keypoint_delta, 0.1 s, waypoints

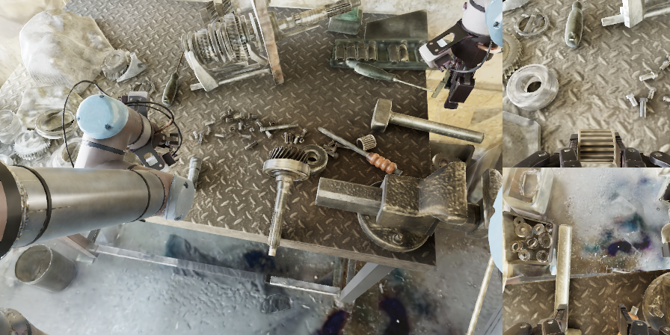R 388 595 533, 4 100 -5, -31 -4 -95, 56. L -278 720 523, 3 90 43, 100 0 -6, 39. Camera 781, -6 85 53, 100 7 0

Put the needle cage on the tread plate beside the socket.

R499500500501500505499500496 L504536461463498505540498501
